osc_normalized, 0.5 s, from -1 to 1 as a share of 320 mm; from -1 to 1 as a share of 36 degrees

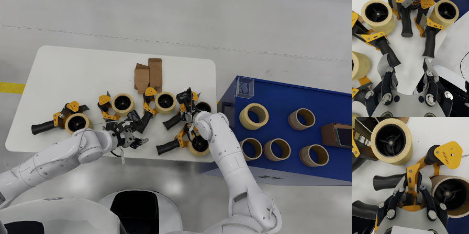R 488 -325 71, 53 32 -79, 45 -89 -6, 26. L 367 -135 122, 32 -71 -63, -87 -48 10, 68. Camera 154 -205 934, 34 -8 -94, -3 -100 8

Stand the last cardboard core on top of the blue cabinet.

[0.004, -0.001, 0.012, 0.003, -0.012, 0.001, 0.28, 0.000, 0.000, 0.000, 0.000, 0.000, 0.000, -0.18]
